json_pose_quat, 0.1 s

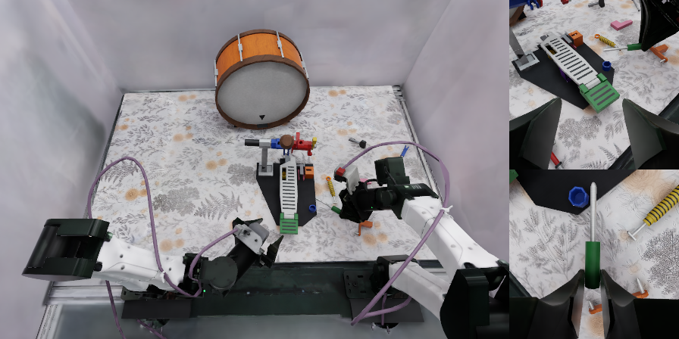R 194 -222 65, 29 55 -78, 78 -61 -14, 15. L 113 0 150, 76 -64 -8, -65 -76 0, 66. Camera -126 23 853, 51 2 -86, 0 -100 -2
{"right": {"position": [0.194, -0.222, 0.065], "rotation": [0.202, -0.860, -0.390, -0.260], "gripper": 0.015}, "left": {"position": [0.113, 0.000, 0.150], "rotation": [0.232, 0.690, -0.254, 0.637], "gripper": 0.066}}

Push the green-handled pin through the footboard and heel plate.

{"right": {"position": [0.188, -0.212, 0.077], "rotation": [0.229, -0.797, -0.495, -0.260], "gripper": 0.000}}
